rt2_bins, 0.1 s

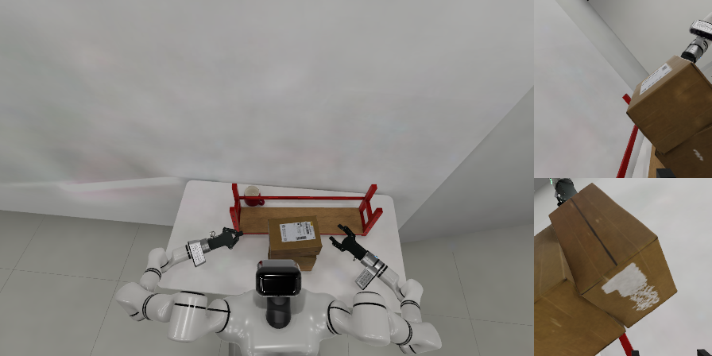R 346 -248 231, 72 70 -3, 43 -40 81, 62. L 337 144 242, 40 -91 -9, -72 -25 -65, 0. Camera -113 19 1331, 55 2 -83, 1 -100 -1

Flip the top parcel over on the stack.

0 126 131 130 117 124 136 0 125 120 129 128 118 118 255
